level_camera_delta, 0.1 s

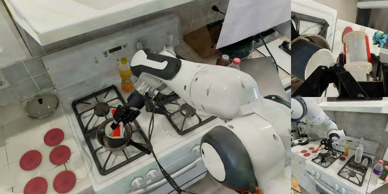R -111 762 443, -59 62 -51, -46 -78 -42, 45. Camera 959, 0 79 61, 100 0 0

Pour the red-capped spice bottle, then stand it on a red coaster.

R492502490479501495460
